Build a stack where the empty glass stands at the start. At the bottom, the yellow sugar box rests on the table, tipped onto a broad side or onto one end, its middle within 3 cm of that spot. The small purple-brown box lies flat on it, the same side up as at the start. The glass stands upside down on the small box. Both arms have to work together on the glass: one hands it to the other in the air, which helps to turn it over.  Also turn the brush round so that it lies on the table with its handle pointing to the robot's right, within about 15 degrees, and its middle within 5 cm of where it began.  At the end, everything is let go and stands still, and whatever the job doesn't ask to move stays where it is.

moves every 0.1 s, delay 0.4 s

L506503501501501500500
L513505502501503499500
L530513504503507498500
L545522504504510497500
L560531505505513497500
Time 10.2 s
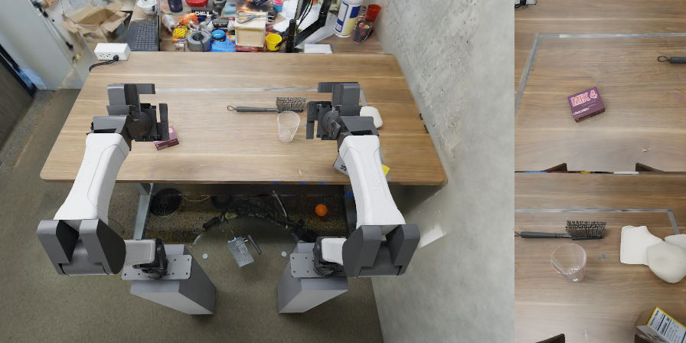C559 R552660380499567574600501501074 L425664380498569573600502501073

L567533509507515496500
L570531513510515495500
L572530517511514495500
L573532519511514495500
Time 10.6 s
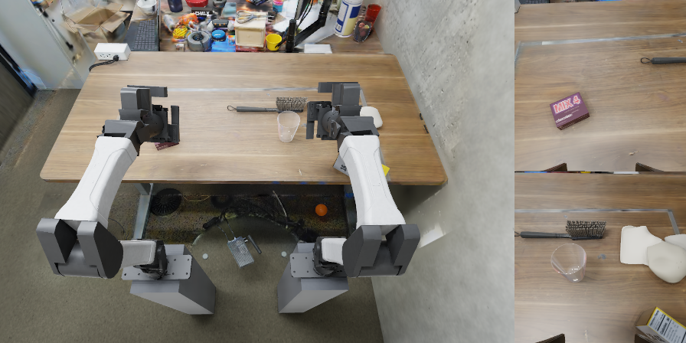C559 R552660380499567574600501501074 L438668382508566575599500489073

L573533519511514494500
L572532518511514494500
L573531518512514494500
L574529517512515494500
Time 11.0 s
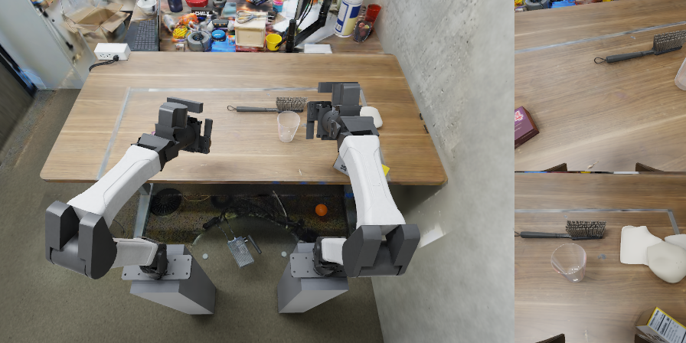C559 R552660380499567574600501501074 L463678384527559576595499468073

L574529516512516494500
L571529517512515494500
L570526519512515494500
L562519525511512494500
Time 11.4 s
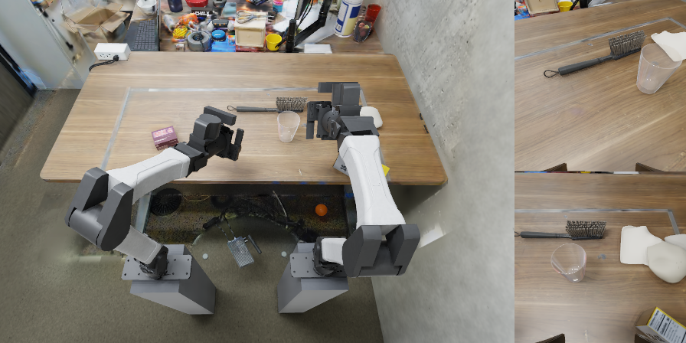C559 R552660380499567574600501501074 L487689389543550575588498452073

L553514529510509494500
L538511528507505496500
L528513524504503498500
L517514515
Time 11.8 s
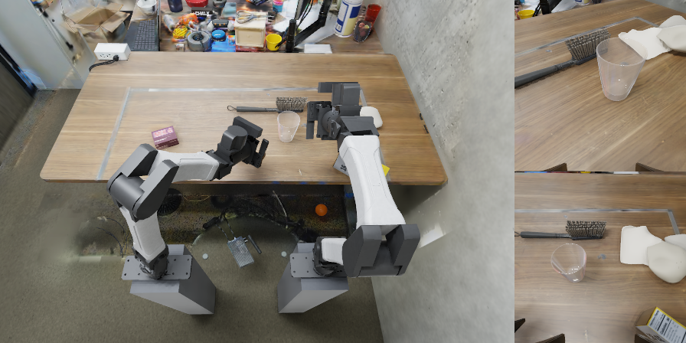C559 R552660380499567574600501501074 L507702394555544571580499440073

L511515508
L506516501
L503515499
L503514498
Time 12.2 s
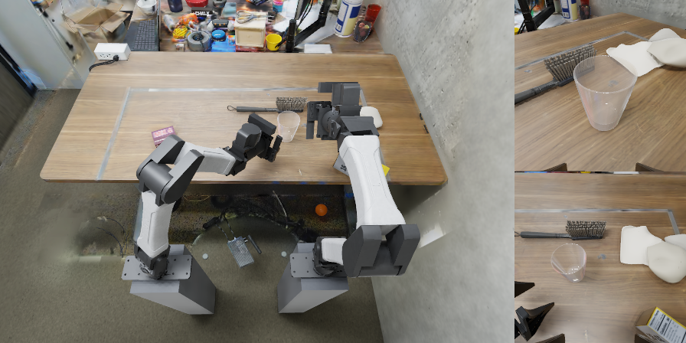C559 R552660380499567574600501501074 L517703403558537573578500437073

L502513498
L502513498
L502514498
L502513497
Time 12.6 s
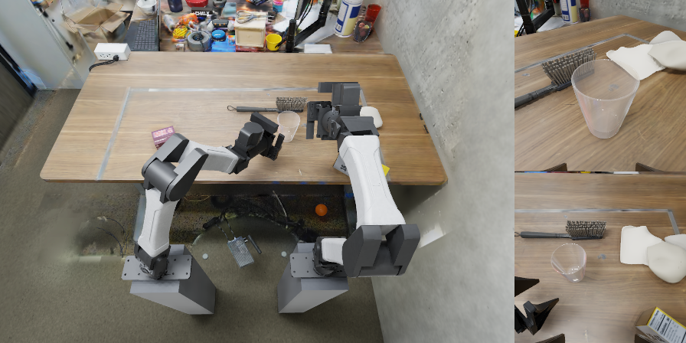C559 R552660380499567574600501501074 L518703404558536573578500437073

L501509498
L501502498
L501499499
hold
hold
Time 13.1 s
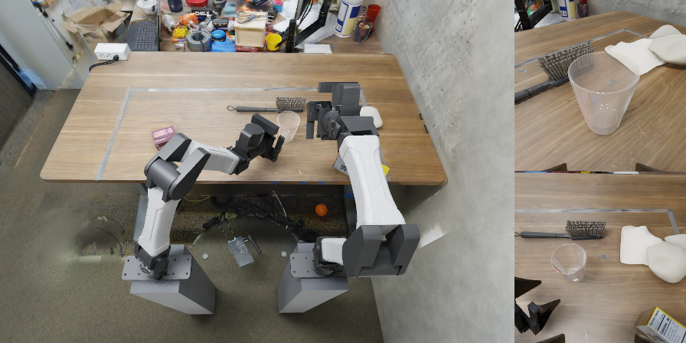C559 R552660380499567574600501501074 L519707404559538571577500436073

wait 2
L503499503501500499500
L505499505
L511500512502500498500
L515502517
L518505520502500498500
L518506519502500498500
L516506518502500498500
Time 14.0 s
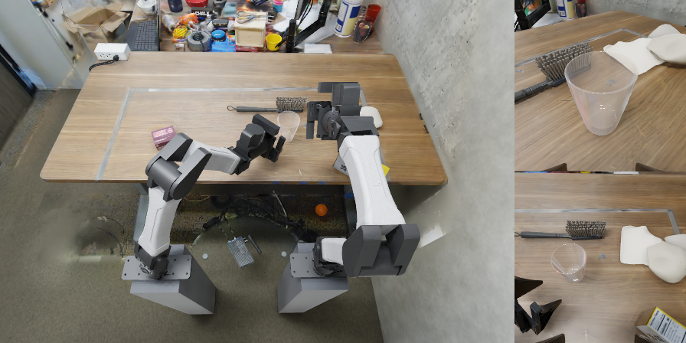C559 R552660380499567574600501501074 L520706405559537572577500436073

L516506518
L516504518502500498500
L515503517502500498500
L512504513502500498500
